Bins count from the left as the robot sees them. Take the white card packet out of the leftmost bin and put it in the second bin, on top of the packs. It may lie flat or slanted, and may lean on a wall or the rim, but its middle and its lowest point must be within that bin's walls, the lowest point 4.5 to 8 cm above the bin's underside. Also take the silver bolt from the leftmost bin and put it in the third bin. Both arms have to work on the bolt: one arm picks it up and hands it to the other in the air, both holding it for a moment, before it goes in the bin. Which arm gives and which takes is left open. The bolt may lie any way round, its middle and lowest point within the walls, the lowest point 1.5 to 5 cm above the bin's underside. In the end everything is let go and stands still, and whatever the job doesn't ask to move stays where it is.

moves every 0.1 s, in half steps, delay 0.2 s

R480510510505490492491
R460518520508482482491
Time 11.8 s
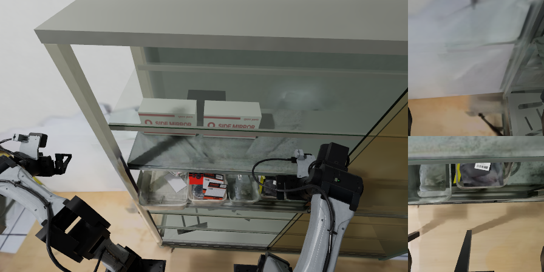C549 R570651328502590543600501493098 L374649357505557582600500494098

R442524529512472476483
R445518534517474472488
R447518540518476474483
R444518545518476474489
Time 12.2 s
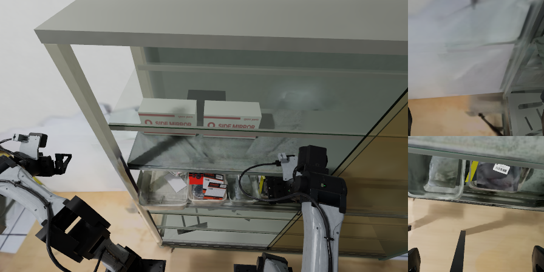C549 R561656329501590544599494509082 L374649357505557582600500494098

R468506538516488481493
R468508540514490482488
R461514543512488480488
R453520539508484482494
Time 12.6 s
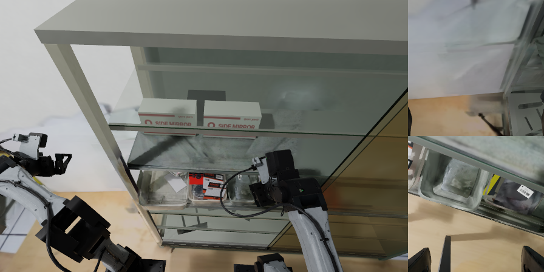C549 R550660333503588548595482526066 L374649357505557582600500494098

R444522539508482482489
R440518538514482480489
R448510531515484483493
R443510530517484483488
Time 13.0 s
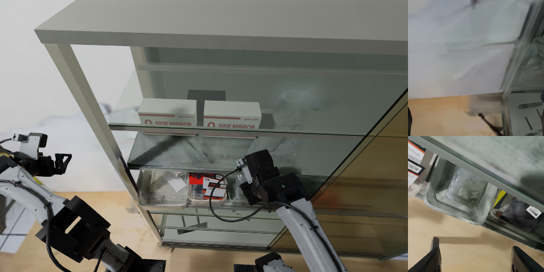C549 R543664336505587549589474536053 L374649357505557582600500494098

R441512531517484483488
R442512527515484483493
R437516526515482483489
R433514526518480480489
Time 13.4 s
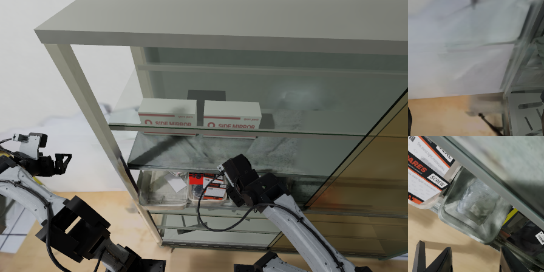C549 R530668339506584554579463550036 L374649357505557582600500494098

R437514524517480483493
R434516523516480481494
R431516522518480480494
R433514520519480482500
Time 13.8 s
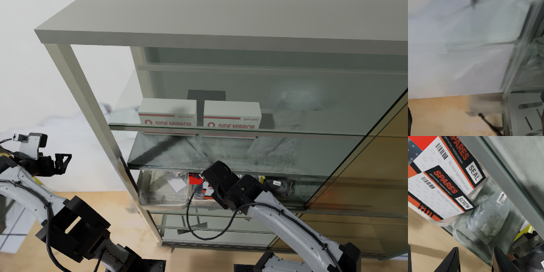C549 R519673341506581558568454558025 L374649357505557582600500494098

R430518518518478480500
R428518519520478479500
R430516518519478482500
R432510518520480484500
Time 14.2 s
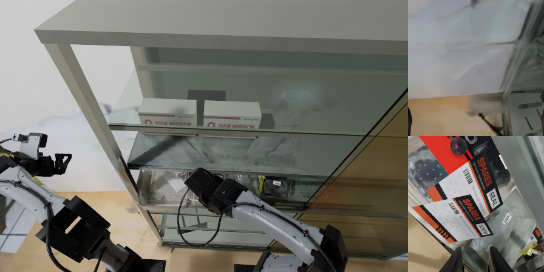C549 R509676341505578562557447563021 L374649357505557582600500494098

R439502519519484488500
R443496518518486491500
R449492518516488492500
R455484517516490496500
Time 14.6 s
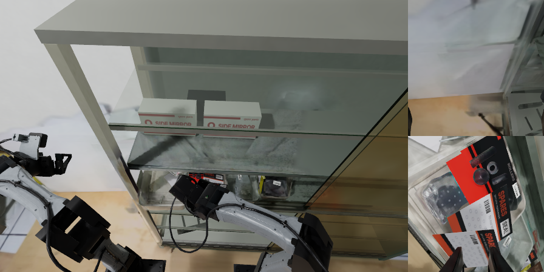C549 R498681342504574567544439566021 L374649357505557582600500494098

R463484514514492497500
R468486510512494498500
R473490508509494496500
R474492506509494495500
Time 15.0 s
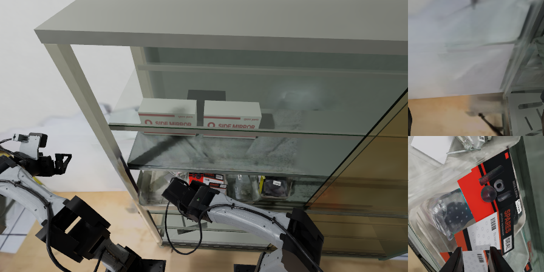C549 R492683343503572569536434566021 L374649357505557582600500494098

R474492506509494495500
R474494506509494495500
R477492507507496497500
R484488508508498499500
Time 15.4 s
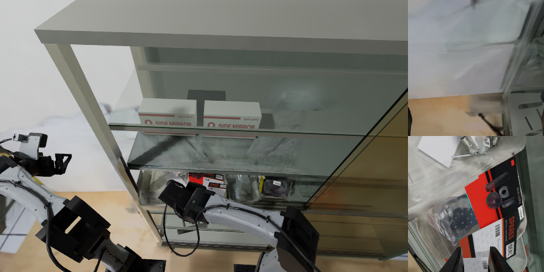C549 R490685343503571570532433567021 L374649357505557582600500494098

R487484509507500502500
R488482509507500502500
R488482507507500502500
R488484507507500502500
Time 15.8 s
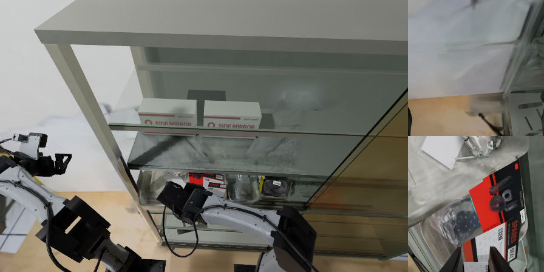C549 R489686343503571570530432567021 L374649357505557582600500494098

R488484507507500502500
R488484507507500502500
R488484507507500502500
R488484507507500502500
R490486508507500502500
R496490506
R499496503
hold
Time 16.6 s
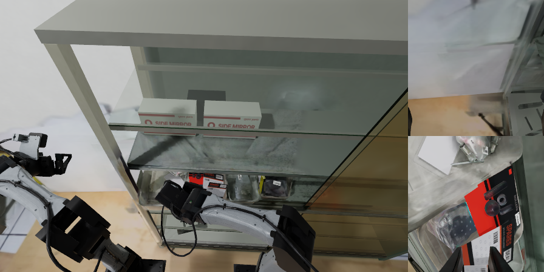C549 R487684343503569572531431566021 L374650357505557582600500494098

hold
hold
R482520513497490499500
R463542525497480497500
R464544524495480498500
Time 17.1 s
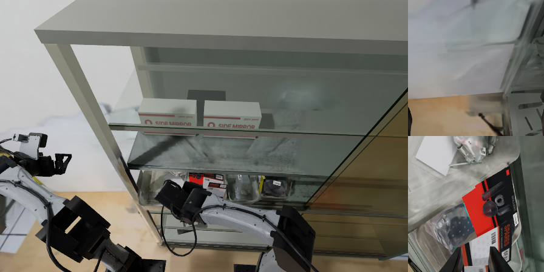C549 R487683344502569573530430565021 L374650357505557582600500494098

R453548529496474500500
R445546534496468501500
R438544534499466503500
R435548542500468504500
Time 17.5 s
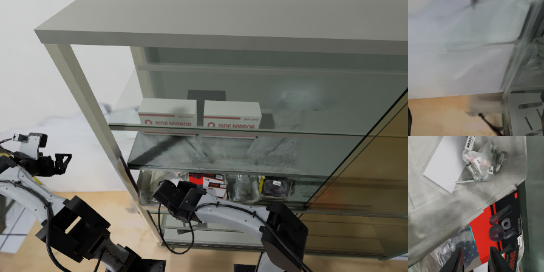C549 R480688347496569573523430568021 L374650357505557582600500494098

R435546549500470506500
R452534538498478507500
R461526537499484509500
R461516538500486511500
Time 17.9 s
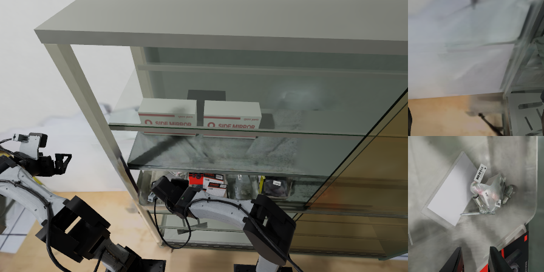C549 R472695353487568572513430570021 L374650357505557582600500494098

R463520544499490513500
R469526546497494514500
R478528543496500517500
R482526541495504521500
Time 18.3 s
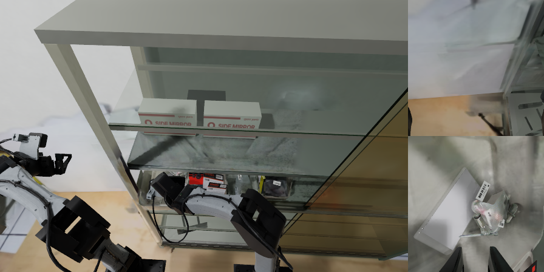C549 R467700359482568571511430570021 L374650357505557582600500494098

R488526546496514527500
R491526549495526532500
R483520534497532537500
R477514519497534542500
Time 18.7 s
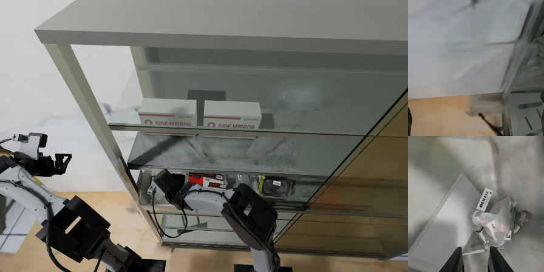C549 R466705365481568571518432571021 L374650357505557582600500494098

R479510512499538543500
R480508510500542545500
R479508508498542544500
R484510508498542544500
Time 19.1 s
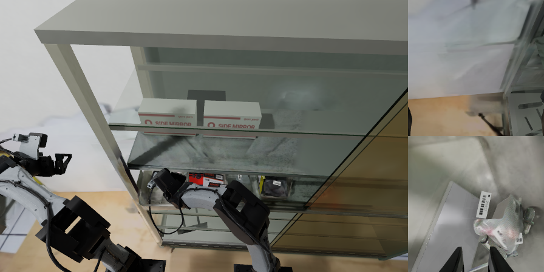C549 R465708368483566573539437567021 L374650357505557582600500494098

R494514507494544541500
R501520502491544538500
R502520499490544536510
R503518497490542536510
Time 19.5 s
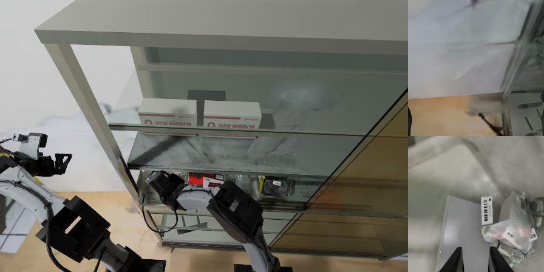C549 R463710369485564575559445559021 L374650357505557582600500494098

R506516498491542538513
R507516497491542538508
R510516498491544538511
R510516498491544538507
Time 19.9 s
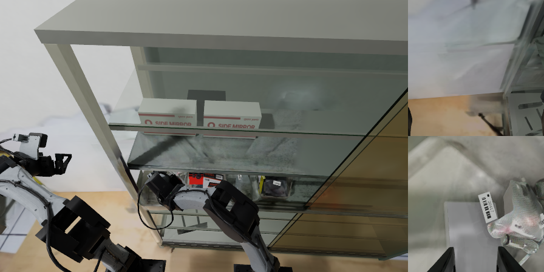C549 R463711370489564576578458547033 L374650357505557582600500494098

R514514497493544537510
R516514498495544536507
R522514502497544536506
R524516506497544537500
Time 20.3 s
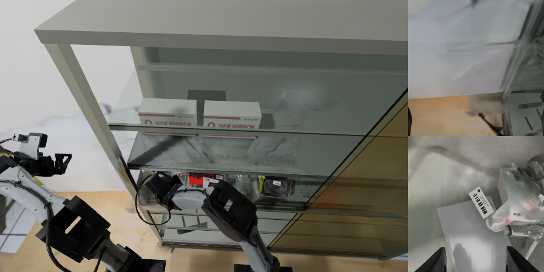C549 R464711370493564576593476529047 L374650357505557582600500494098

R525518516500542534500
R525520527501540532500
R524530519495528521500
R520534512489518511500
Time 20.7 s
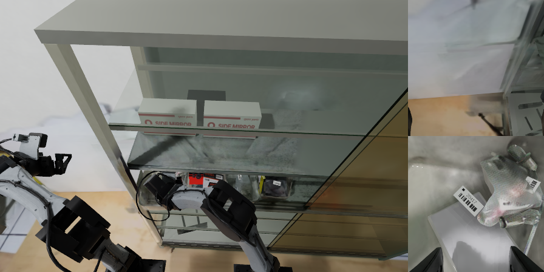C549 R466712371496564577599492511050 L374650357505557582600500494098

R516532509488510507500
R513536506486506503500
R511534502485504501500
R508532503488504502500
